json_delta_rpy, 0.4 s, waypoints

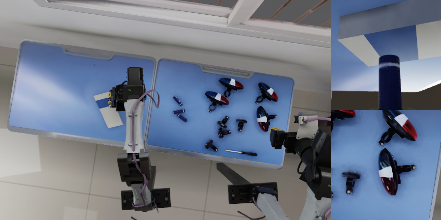R 279 -276 305, 48 -2 -87, -2 -100 1, 94. L 428 342 86, 1 68 -73, -100 0 -1, 13. Camera 333 132 1217, 4 -1 -100, -5 -100 0

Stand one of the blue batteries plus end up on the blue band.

{"right": {"position": {"x": -0.1, "y": 0.0, "z": 0.0}}, "left": {"position": {"x": 2.2, "y": 9.3, "z": -4.1}, "rotation": {"roll": 0.1, "pitch": -0.5, "yaw": -0.1}, "grip": 0.00}}
